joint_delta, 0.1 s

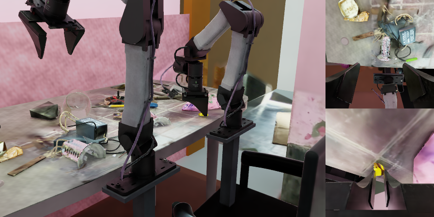R joints -10 79 38 -50 0 -48, 158 -285 19, -2 1 -100, 62 -79 -2, 16. L joints 12 85 110 -86 5 10, 274 281 309, 49 2 -87, 1 -100 -2, 87. Camera -558 813 443, 62 -73 -30, -76 -65 0

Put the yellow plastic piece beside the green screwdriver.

R525445597355500530484
